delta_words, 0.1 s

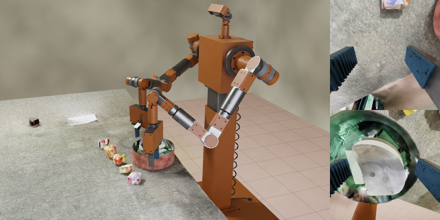R -108 760 1673, 1 100 1, -71 0 70, 88. L -49 748 1407, 1 100 0, 26 0 96, 65. Camera 888, 0 34 94, 100 0 0

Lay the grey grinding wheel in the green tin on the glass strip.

R up 4 near 1 tipaway 0 L right 0 open 1
